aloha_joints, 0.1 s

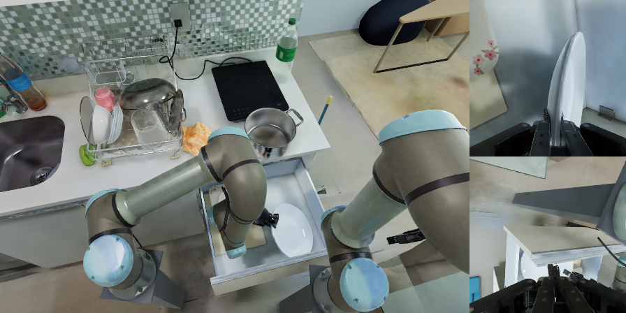R joints 7 -92 135 -102 -87 -106, 174 -523 43, -2 53 -85, -38 78 50, 0. L joints 25 -20 117 -217 -107 109, 288 -162 -244, -6 -57 -82, 5 -82 57, 9. Camera -130 3 949, 55 3 -84, 8 -100 2
[0.438, -0.356, 2.038, -3.790, -1.874, 1.904, 0.11, 0.129, -1.605, 2.358, -1.773, -1.517, -1.846, 0.00]

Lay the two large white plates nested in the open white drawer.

[0.434, -0.316, 2.000, -3.796, -1.872, 1.900, 0.00, 0.129, -1.605, 2.358, -1.773, -1.517, -1.846, 0.00]
